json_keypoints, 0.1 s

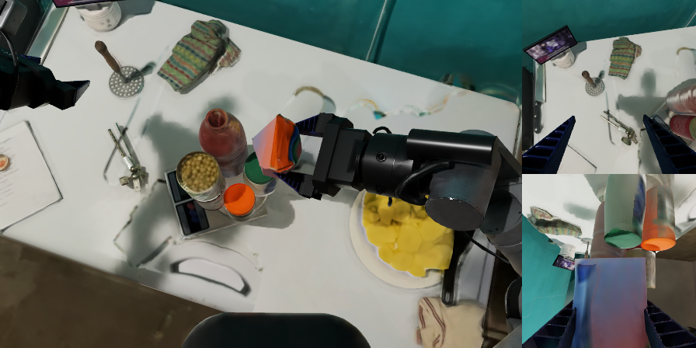R 378 -49 251, 29 75 -60, -96 26 -13, 68. L 488 301 318, 56 -26 -79, -43 -90 0, 89. Camera 183 -14 910, 23 0 -97, 0 -100 0
{"right": {"points": [343.5, -138.6, 322.9, 420.1, -60.2, 257.3, 336.2, -37.2, 245.6]}, "left": {"points": [421.4, 332.9, 413.0, 464.7, 252.0, 318.3, 511.7, 350.7, 318.5]}}

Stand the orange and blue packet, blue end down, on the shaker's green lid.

{"right": {"points": [333.5, -131.1, 317.5, 392.6, -48.5, 249.2, 348.3, -31.9, 247.4]}, "left": {"points": [421.3, 332.9, 413.0, 464.6, 251.8, 318.3, 511.8, 350.8, 318.6]}}
